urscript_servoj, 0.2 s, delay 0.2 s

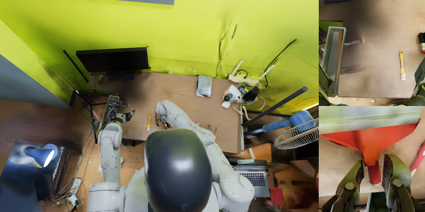R joints -28 -98 15 -27 -17 48 67, 425 -30 20, -12 -7 -99, -20 -98 9, 26. L joints 89 -85 -92 -126 78 -7 -63, 458 233 284, 81 -14 -57, -16 -99 2, 121. Camera 79 26 1359, 34 0 -94, -4 -100 -1
servoj([-0.4902, -1.7141, 0.2570, -0.4648, -0.2985, 0.8407, 1.1640]) # right
rq_move(200) # right
servoj([1.5546, -1.4827, -1.6123, -2.2075, 1.3582, -0.1161, -1.0990]) # left
rq_move(0) # left

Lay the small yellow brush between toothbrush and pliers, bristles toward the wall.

servoj([-0.4900, -1.7236, 0.2578, -0.4551, -0.2983, 0.8408, 1.1615]) # right
rq_move(173) # right
